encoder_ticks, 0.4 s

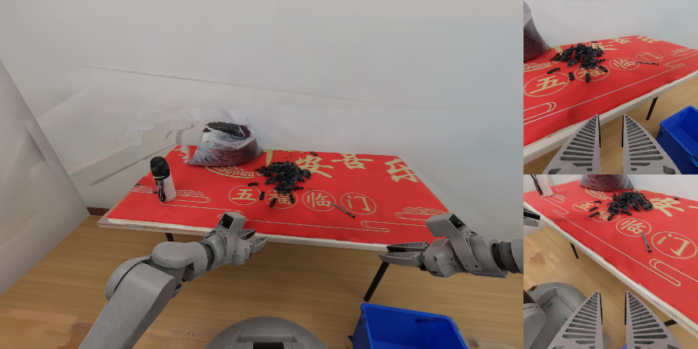R joints -105 -41 36 -125 15 -47 56, 283 -355 69, 56 42 -72, 59 -80 0, 40. L joints 89 18 12 -138 -3 56 -20, 348 34 61, 69 -49 -54, -58 -82 0, 39. Base. Camera -118 24 605, 84 0 -55, 0 -100 1
859,1579,2456,630,2218,1513,2688,40,3059,2257,2181,482,2017,2681,1824,39,0,0,2048

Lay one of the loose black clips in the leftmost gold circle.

859,1579,2456,629,2218,1513,2687,42,3059,2256,2181,482,2017,2681,1824,39,20,-3,2051
